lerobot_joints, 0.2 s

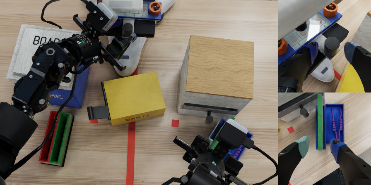R joints -30 -3 -7 130 -12 -37 -56, 196 -187 159, 50 -31 -81, -53 -85 0, 33. L joints -45 -23 44 63 -40 -21 18, 449 20 212, 62 -67 -41, -74 -68 1, 41. Camera 58 -25 903, 33 1 -94, 4 -100 0
{"right_j1.pos": -29.5, "right_j2.pos": -2.7, "right_j3.pos": -7.1, "right_j4.pos": 130.0, "right_j5.pos": -11.8, "right_j6.pos": -36.6, "right_j7.pos": -56.4, "right_grip.pos": 33, "left_j1.pos": -45.4, "left_j2.pos": -23.1, "left_j3.pos": 44.3, "left_j4.pos": 63.5, "left_j5.pos": -39.7, "left_j6.pos": -20.9, "left_j7.pos": 18.1, "left_grip.pos": 41}

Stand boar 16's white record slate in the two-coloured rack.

{"right_j1.pos": -29.8, "right_j2.pos": -2.8, "right_j3.pos": -7.1, "right_j4.pos": 129.6, "right_j5.pos": -11.4, "right_j6.pos": -36.9, "right_j7.pos": -55.7, "right_grip.pos": 34, "left_j1.pos": -45.3, "left_j2.pos": -23.4, "left_j3.pos": 44.3, "left_j4.pos": 64.0, "left_j5.pos": -39.5, "left_j6.pos": -20.5, "left_j7.pos": 18.5, "left_grip.pos": 42}
